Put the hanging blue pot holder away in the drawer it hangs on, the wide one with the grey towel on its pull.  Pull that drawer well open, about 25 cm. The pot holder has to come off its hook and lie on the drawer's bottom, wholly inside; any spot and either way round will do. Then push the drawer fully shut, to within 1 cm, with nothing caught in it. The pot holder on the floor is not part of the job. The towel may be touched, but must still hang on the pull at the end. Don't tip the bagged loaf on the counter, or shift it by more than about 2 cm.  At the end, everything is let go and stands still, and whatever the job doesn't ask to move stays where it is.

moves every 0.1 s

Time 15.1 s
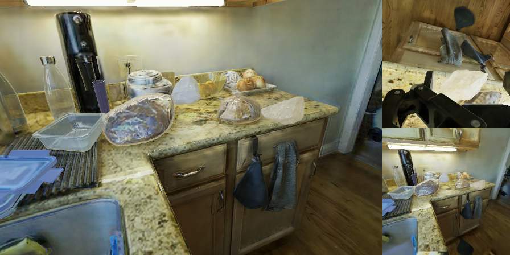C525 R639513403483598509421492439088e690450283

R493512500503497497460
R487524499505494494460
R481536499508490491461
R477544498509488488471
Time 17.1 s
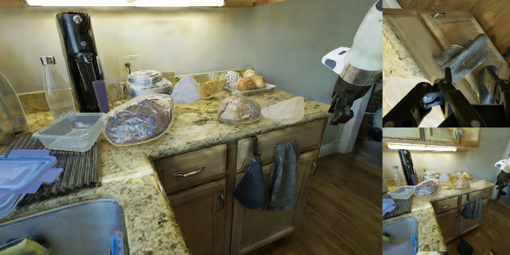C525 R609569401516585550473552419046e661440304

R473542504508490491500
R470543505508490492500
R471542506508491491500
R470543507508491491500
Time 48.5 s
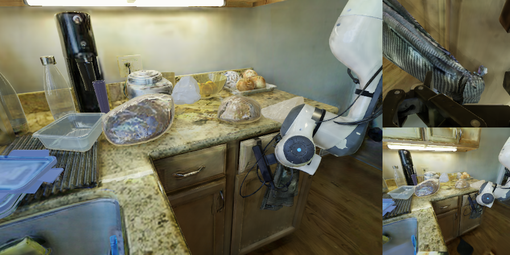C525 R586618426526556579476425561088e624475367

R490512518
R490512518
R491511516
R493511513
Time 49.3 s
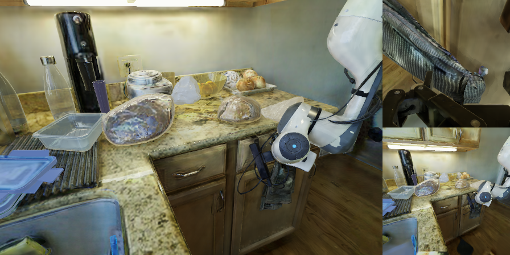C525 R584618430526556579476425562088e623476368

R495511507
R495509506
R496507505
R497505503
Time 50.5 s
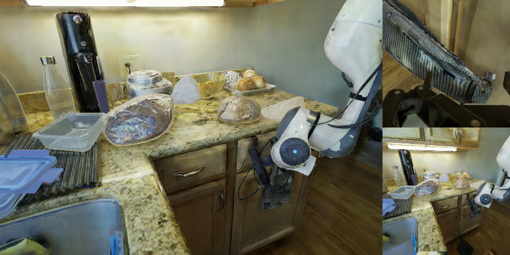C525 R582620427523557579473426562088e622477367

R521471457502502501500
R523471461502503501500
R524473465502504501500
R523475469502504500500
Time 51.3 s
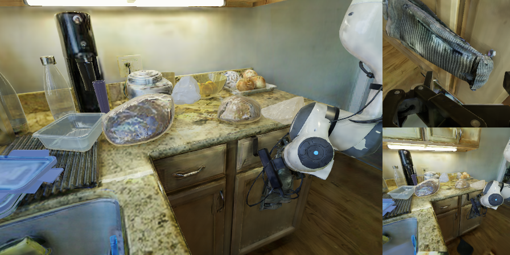C525 R585614415522558579473426562088e623469361

R518481480502504500500
R517481480502503500500
R516483482503503500500
R516484484503503500500
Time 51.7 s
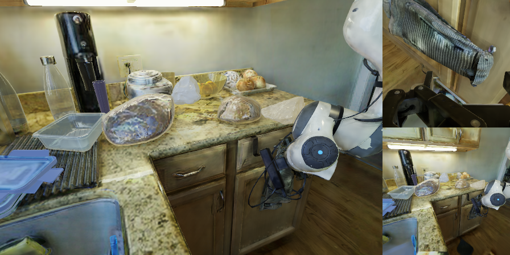C525 R586613412523558578473426562088e624467360

R516485487503503500500
R515486488503503500500
R515486489503503500500
R514487489502503500500
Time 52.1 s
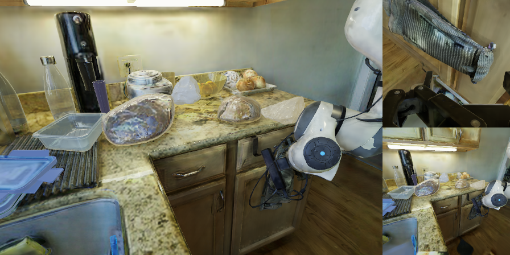C525 R588612411523557579474426561088e624467359

R512488490502503500500
R508491494
R505494497
R502499500
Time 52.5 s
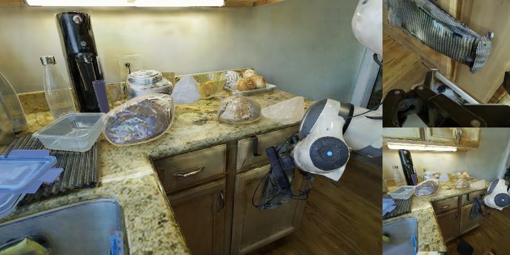C525 R590609408525555579475424561088e625464357

hold
R499503501
R499504501
R499504501
R499504501
R499504501
R499504501
R499504501
R499503501
R498503501
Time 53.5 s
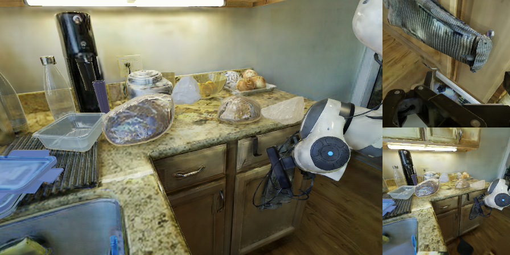C525 R591609408525555579475425561088e625464357

R498502501
R498501501
hold
hold
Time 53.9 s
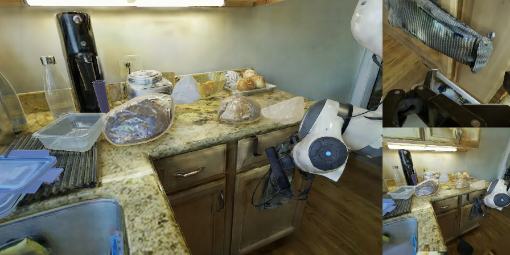C525 R590609409525556579476425561088e625465357

hold
hold
hold
hold
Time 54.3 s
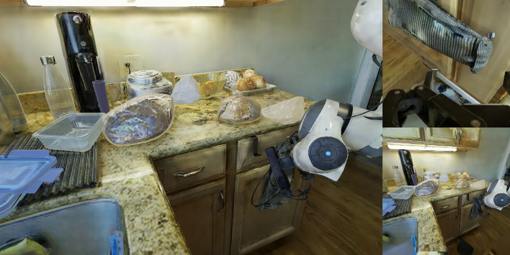C525 R590609409525556579476425561088e625465357

hold
hold
hold
hold
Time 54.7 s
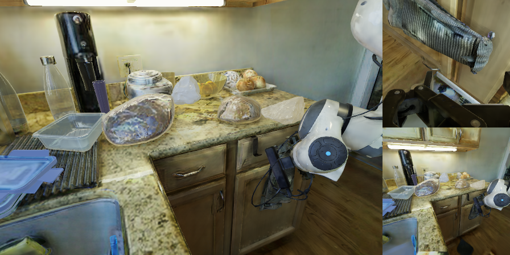C525 R590609409525556579476425561088e625465357

hold
hold
hold
hold
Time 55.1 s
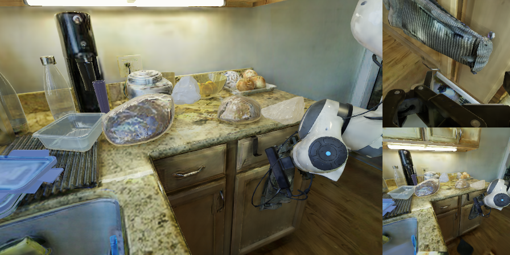C525 R590609409525556579475425561088e625465357

done
